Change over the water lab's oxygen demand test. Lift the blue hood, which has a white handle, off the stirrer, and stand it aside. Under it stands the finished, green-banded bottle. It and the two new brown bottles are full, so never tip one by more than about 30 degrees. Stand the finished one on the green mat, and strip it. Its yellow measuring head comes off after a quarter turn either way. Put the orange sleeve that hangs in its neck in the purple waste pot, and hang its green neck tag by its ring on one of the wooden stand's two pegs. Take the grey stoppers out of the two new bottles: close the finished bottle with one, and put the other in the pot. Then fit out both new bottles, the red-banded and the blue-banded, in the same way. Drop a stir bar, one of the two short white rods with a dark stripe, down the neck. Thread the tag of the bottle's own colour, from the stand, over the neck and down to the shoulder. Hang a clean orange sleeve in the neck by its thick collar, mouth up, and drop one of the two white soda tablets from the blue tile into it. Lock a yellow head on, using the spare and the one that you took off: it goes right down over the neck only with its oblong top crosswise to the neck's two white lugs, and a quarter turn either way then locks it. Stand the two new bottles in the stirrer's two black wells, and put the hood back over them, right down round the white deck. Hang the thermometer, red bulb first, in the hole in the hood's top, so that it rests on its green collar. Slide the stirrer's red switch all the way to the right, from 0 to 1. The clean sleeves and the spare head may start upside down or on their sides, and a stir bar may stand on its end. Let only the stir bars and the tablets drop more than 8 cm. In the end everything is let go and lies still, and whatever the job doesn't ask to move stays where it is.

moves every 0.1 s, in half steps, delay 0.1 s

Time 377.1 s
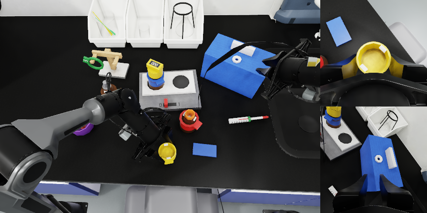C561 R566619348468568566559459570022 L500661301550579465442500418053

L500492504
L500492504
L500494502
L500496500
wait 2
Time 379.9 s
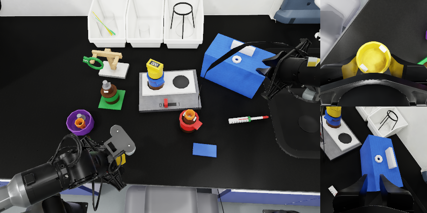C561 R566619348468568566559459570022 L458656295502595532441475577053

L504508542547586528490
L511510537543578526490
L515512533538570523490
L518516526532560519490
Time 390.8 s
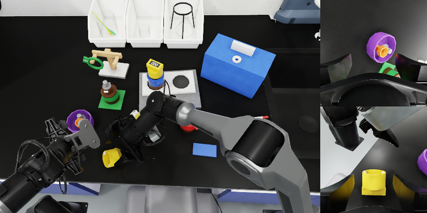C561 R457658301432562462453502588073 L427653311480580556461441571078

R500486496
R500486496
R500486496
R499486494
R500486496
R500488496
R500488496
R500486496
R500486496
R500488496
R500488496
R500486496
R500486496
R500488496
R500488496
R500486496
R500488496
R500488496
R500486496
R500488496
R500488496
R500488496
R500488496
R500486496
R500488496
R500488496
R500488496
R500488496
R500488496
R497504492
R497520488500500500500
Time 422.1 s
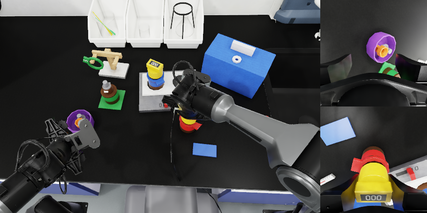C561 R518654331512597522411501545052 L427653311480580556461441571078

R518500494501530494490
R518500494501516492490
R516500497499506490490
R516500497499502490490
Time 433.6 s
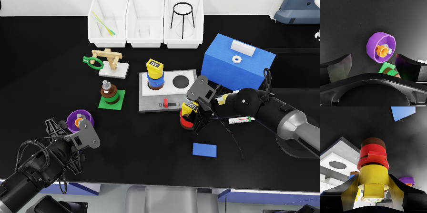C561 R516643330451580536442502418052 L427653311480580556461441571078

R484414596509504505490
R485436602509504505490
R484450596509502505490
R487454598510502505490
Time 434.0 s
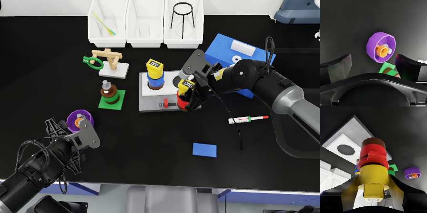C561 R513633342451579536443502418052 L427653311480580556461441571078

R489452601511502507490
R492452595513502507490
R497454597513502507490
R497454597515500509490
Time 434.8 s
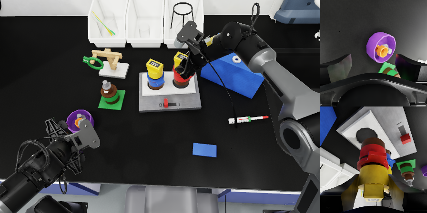C561 R512636368451580534446502416052 L427653311480580556461441571078

R498496542513504511490
R495492529513506511490
R494484523515506511490
R496480518513506511490
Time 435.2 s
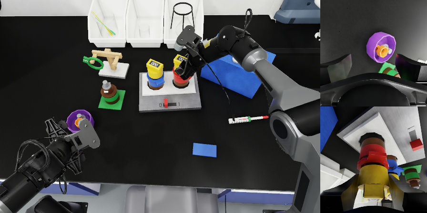C561 R512644372450580533446501416052 L427653311480580556461441571078

R497478516513504509490
R499476516513506509490
R501476514511506507490
R501476514511506507490
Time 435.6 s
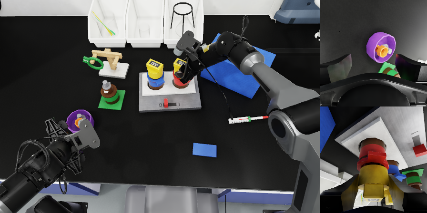C561 R512648372450580533447502415052 L427653311480580556461441571078

R501474510509504505490
R503480508507504505490
R503486508506504503490
R505492508506504503490
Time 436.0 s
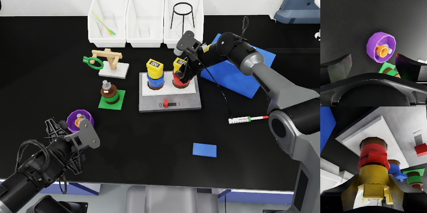C561 R512648373449579534447502416052 L427653311480580556461441571078

R505496506504504504490
R505496506504504504490
R505496506504504504490
R505496506504504502490
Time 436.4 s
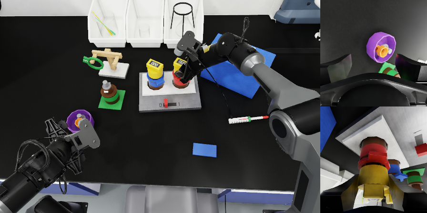C561 R512648373449578535447503415052 L427653311480580556461441571078

R505496506
R505496506
R505496506
R505496506
R505496506
R505496506
R505496506
R505498506
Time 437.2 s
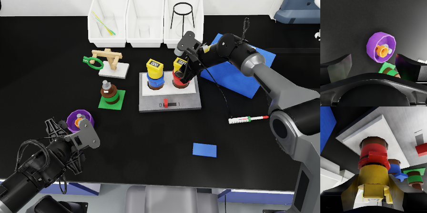C561 R512648373449578536446503416052 L427653311480580556461441571078

R502496504
R502498504
R502498504
R502498504500502502535
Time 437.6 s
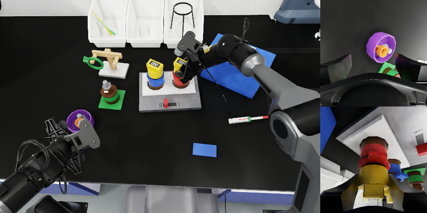C561 R512648373449578536446503416052 L427653311480580556461441571078

R502498504500502500535
R502496504500502500529
R500484504502500502509
R498474504
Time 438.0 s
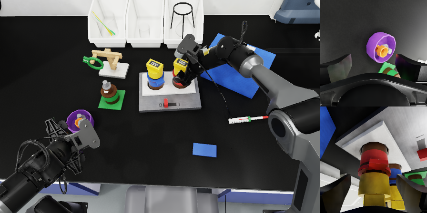C561 R512651373450579535445503416085 L427653311480580556461441571078

R498474504
R498474504
R500430502511502507500
R502386502517502509500
R509372493515504509500
R517376486510504505500
R545410462495518494500
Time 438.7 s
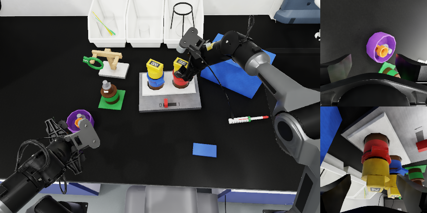C561 R514642373449577539444506417086 L427653311480580556461441571078

R569438440485530485500
R597470417480546476500
R614496405477556470500
R610512400479554470500
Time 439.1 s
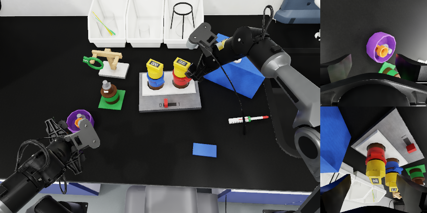C561 R525636363464584540431505427086 L427653311480580556461441571078

R597516399481548472500
R578510411488540479500
R565504424495534484500
R553500437497528490500
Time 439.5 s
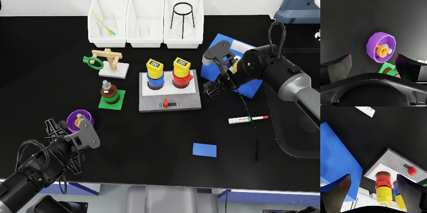C561 R540639346486592536415508447086 L427653311480580556461441571078

R543500446499522492500
R536500457499518492500
R531500461499514492500
R520500480499510492500
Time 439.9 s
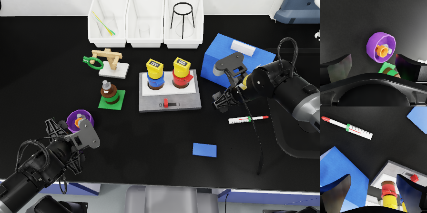C561 R546640336492593536410509458086 L427653311480580556461441571078

R513498493501504494500
R510498501501502494500
R508498503501500494500
R509498505501500494500
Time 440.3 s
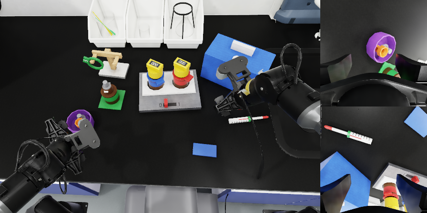C561 R548640334494593536408509461086 L427653311480580556461441571078

R509500507501500492500
R509498507501500492500
R507498507501500494500
R507498507501498494500
R507500507501498494500
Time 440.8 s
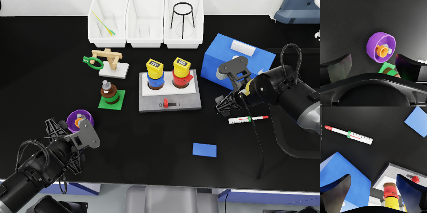C561 R548640334494593536408509462086 L427653311480580556461441571078

R507500507499498494500
R507498507499498494500
R507498507501498494500
R517486535509512487500
R528474562518524482500
R537450597536542479500
R545434616548552478500
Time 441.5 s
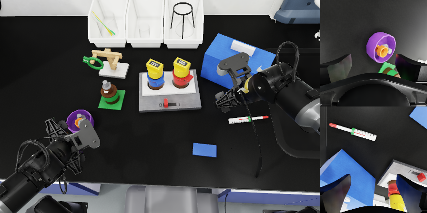C561 R549637338500591541406514469086 L427653311480580556461441571078

R532446591539538482500
R521464558525520488500
R511480531513504491500
R508486521509500491500
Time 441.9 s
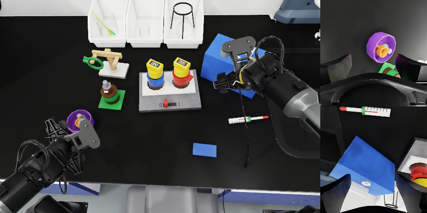C561 R553632348514584553403522491086 L427653311480580556461441571078

R508486519507498491500
R508486519507498489500
R510488519507498489500
R510486519507500489500
R508486519507498489500
R508488517507498489500
R508488517507498489500
R510488517507498489500
R510488517507498489500
R510488517507500489500
R510488517505500490500
R510488517505498490500
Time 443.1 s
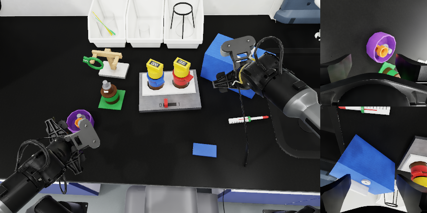C561 R553632349514583554403522492086 L427653311480580556461441571078

R512488517505498490500
R510488517505498490500
R510488517505498490500
R510488517505500490500
R510488517505498490500
R510488517505498490500
R510488517505498490500
R512486517505500490500
R512488517505500490500
R509488513505500491500
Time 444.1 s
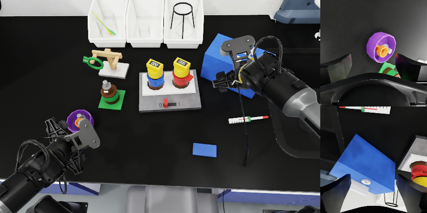C561 R553632349514583554403522492086 L427653311480580556461441571078

R509490511505500491500
R509490511505500491500
R509490511503498492500
R507490509503500494500
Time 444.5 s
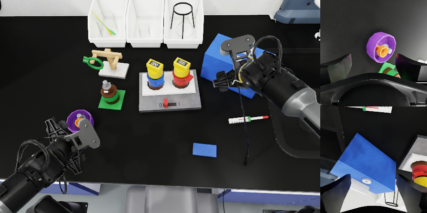C561 R553631350515583554403523491086 L427653311480580556461441571078

R507492509503500494500
R507492509503500494500
R507490509503500494500
R507490509503500494500
R507492509503500494500
R507492509503500494500
R507490509503500494500
R507490509503500494500
R507492509503500494500
R507492509503500494500
R507490509503500494500
R507490509503500494500
R507492509503500494500
R507492509503500494500
R507492509503500494500
R507490509503500494500
R520480538516514495500
R532470565528526496500
R539456595548542498500
R540444613562550500500
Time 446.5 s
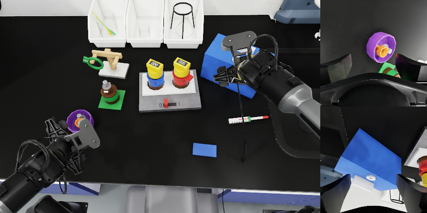C561 R555630355521578558403525501086 L427653311480580556461441571078

R530450586550536500500
R514462549532518497500
R506472520516504495500
R505476510510502495500
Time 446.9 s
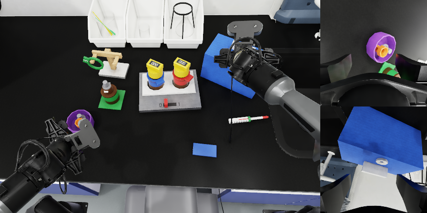C561 R559627366531566569405520525086 L427653311480580556461441571078

R507476507507500493500
R507478507505500493500
R507478507505500493500
R507478507505500493500
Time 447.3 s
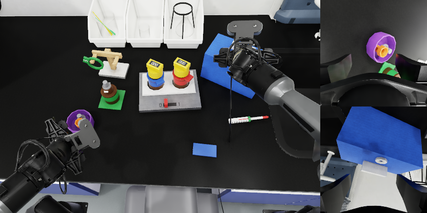C561 R559626366531565569405519525086 L427653311480580556461441571078

R509478505505500493500
R509480505505500493500
R509480505505500493500
R509480505505500493500
R509480505505500493500
R509480505505500493500
R509482505505500493500
R506484503503500494500
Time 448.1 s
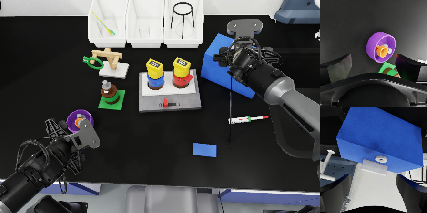C561 R559625367532564570405520525086 L427653311480580556461441571078

R504488502
R504492500
R504494500
R504496498
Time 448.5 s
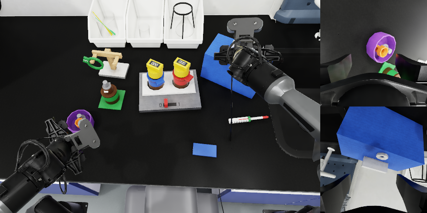C561 R559624368532563571405520525086 L427653311480580556461441571078

R504496498
R504496498
R504496498
R506496497
R504496498
R502496500
R502496500
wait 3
R507502509508512501500
R512506521516522503500
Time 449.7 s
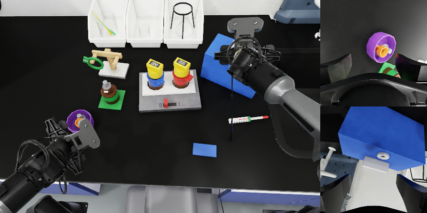C561 R560624368533562571406521525086 L427653311480580556461441571078

R512508519514520505500
R507508511508512503500
R504502504
hold
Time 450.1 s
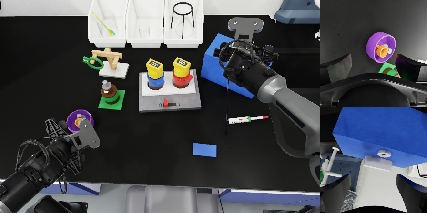C561 R561625370538558572408518534086 L427653311480580556461441571078

R504502500
R504502500
R504502500
R504502500
R504502500
R504502500
R504502500
R504502498
hold
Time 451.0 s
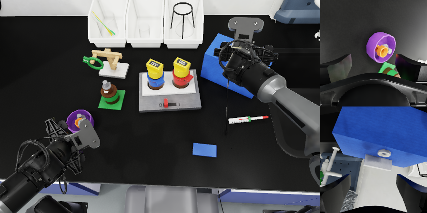C561 R561624370538558572408517535086 L427653311480580556461441571078

R507504509510512499500
R510506521520522500500
R509502529530528503500
R509494531537528505500
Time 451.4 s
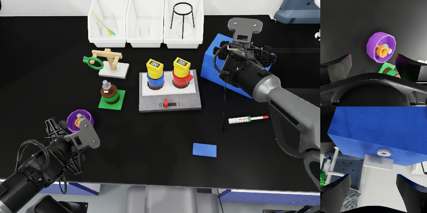C561 R561626372542554573410514541086 L427653311480580556461441571078

R507490530537524505500
R507490530535520505500
R510500527522512504500
R516510525514508503500
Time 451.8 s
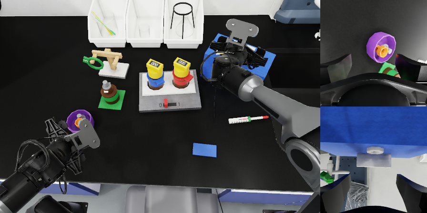C561 R561627378548543577415502552086 L427653311480580556461441571078

R517504513508506499500
R516496505506506499500
R516488499504504498500
R516486497504504498500
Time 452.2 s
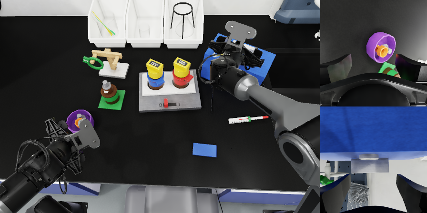C561 R561630381548541578415498553086 L427653311480580556461441571078

R516486497502506496500
R518486494502506496500
R518486494502506496500
R517486492502506496500
R517486492502506496500
R517488492502506498500
R517488492502506498500
R517488492502506496500
R517486492502506496500
R517488492502506496500
R517488492502506496500
R517488492502506496500
R517488492502506498500
R517486492502506498500
R517488492502506498500
R515488493502506496500
R515488493502506496500
R515488493502506498500
R515488493502506498500
R515488493502506498500
R515488493502506498500
R515488493502506498500
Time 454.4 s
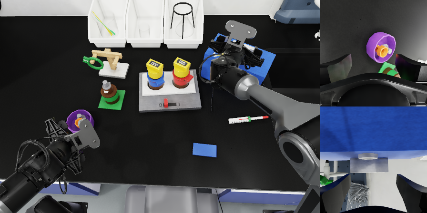C561 R561630381548541578415498553086 L427653311480580556461441571078

R514488495
R510490495
R506494497
R502496498
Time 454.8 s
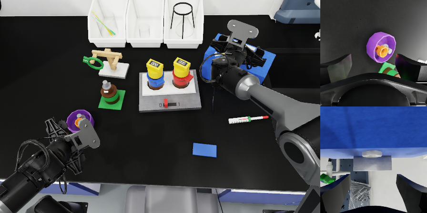C561 R562629381549540577416499554086 L427653311480580556461441571078

R502496498
R506510501500500498500
R507522505498498498500
R507526505
R507532509
R505532510496500498500
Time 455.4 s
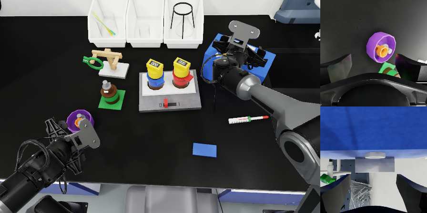C561 R564630381550539577416499555086 L427653311480580556461441571078

R505532510
R503528512
R503522514500498500500
R502518518
